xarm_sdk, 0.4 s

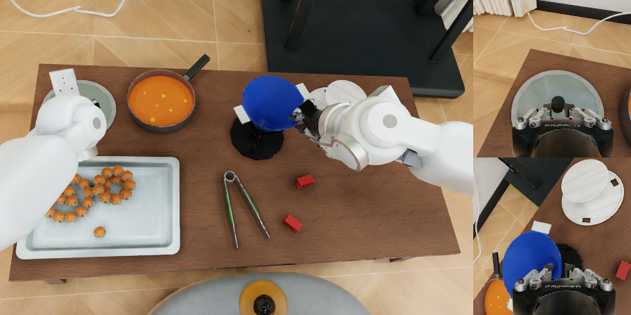R 544 -90 375, 52 4 -86, -68 -59 -44, 20. L 654 373 242, 59 15 -79, 25 -97 0, 22. Camera 158 198 1068, 39 -20 -90, -10 -98 18
right.set_servo_cartesian([543.5, -89.6, 375.3, -153.0, -16.1, -57.2])
right.set_gripper_position(170)
left.set_servo_cartesian([653.9, 372.9, 242.1, -180.0, -37.9, 14.4])
left.set_gripper_position(184)

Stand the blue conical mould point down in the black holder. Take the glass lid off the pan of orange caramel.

right.set_servo_cartesian([525.1, -91.7, 403.9, -153.0, -16.3, -57.1])
right.set_gripper_position(176)
left.set_servo_cartesian([654.0, 372.2, 241.0, -180.1, -38.2, 14.5])
left.set_gripper_position(310)
